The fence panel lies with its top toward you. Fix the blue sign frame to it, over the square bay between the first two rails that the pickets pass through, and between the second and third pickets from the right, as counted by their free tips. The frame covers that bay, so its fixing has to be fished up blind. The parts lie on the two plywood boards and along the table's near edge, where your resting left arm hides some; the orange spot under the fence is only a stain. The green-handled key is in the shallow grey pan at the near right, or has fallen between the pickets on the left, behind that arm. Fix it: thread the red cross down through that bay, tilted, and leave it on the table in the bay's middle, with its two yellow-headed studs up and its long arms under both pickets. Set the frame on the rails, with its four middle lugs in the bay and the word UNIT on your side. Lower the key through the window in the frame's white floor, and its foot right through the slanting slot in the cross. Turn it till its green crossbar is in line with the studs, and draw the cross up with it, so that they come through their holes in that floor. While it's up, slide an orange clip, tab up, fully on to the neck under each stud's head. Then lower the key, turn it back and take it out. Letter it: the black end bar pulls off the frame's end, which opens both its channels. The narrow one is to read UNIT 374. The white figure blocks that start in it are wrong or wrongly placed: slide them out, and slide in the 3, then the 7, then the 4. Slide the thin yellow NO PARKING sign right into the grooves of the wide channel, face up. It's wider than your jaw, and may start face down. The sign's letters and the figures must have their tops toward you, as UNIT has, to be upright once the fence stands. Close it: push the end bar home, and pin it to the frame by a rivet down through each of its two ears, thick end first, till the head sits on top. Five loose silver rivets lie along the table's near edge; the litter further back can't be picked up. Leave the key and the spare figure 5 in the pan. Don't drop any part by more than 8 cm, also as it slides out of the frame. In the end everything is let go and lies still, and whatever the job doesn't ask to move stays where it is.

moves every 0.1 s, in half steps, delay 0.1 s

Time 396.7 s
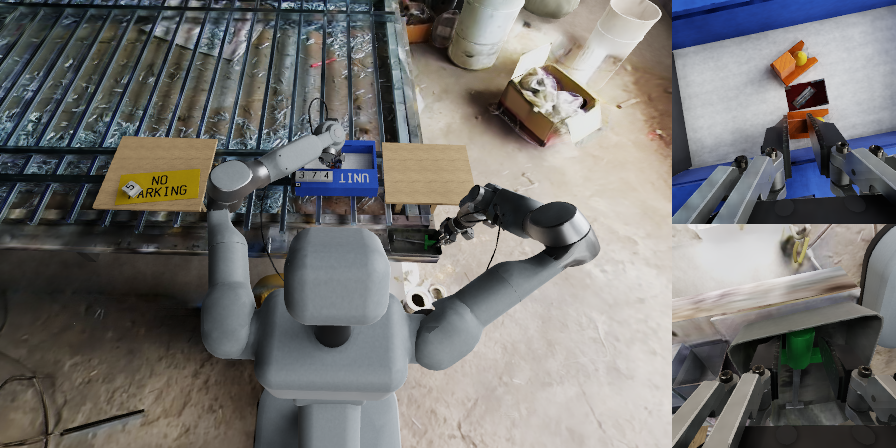C559 R597796413463593500482493402033e626663346 L506774481504593535599499489015e438688390

L506502499
L506502499
L504502499
L504502499
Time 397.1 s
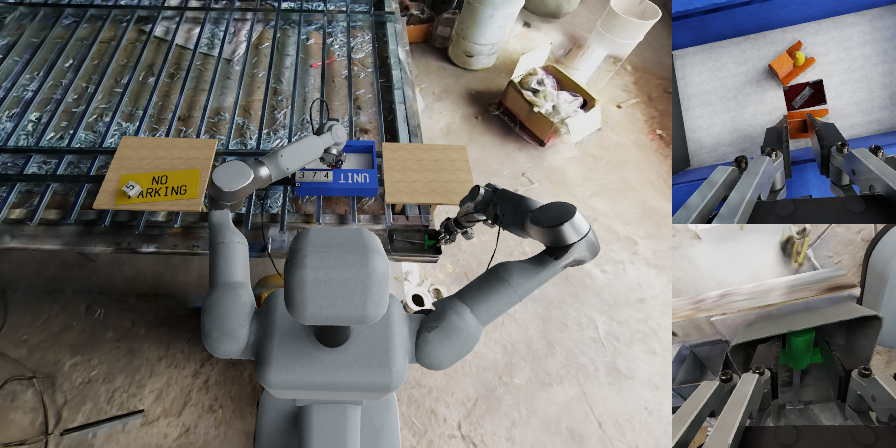C559 R597796413463593500482493402033e626663346 L506774481504593536599500489015e438688391

L504502497500500498507
L502502498
L500502498500500498514
L500502498500500500507
hold
